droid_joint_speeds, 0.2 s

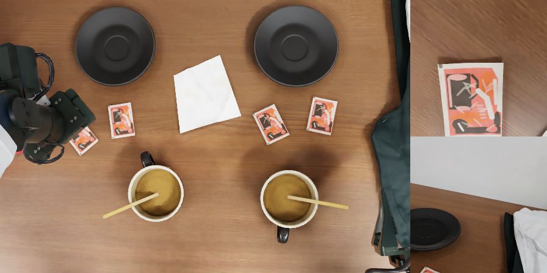R joints 0 2 1 -5 -8 -10, 241 -221 196, 98 15 -9, 16 -97 16, 91. L joints 10 108 70 -48 -4 -30, 342 323 55, 6 7 -100, 66 -75 -1, 77. Camera 265 32 718, 10 7 -99, 1 -100 -6

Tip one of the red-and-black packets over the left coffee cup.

[0.00, 0.00, 0.00, 0.00, 0.00, 0.00, 0.00, 0.03, 0.13, -0.05, 0.17, 0.00, 0.02, 0.14]
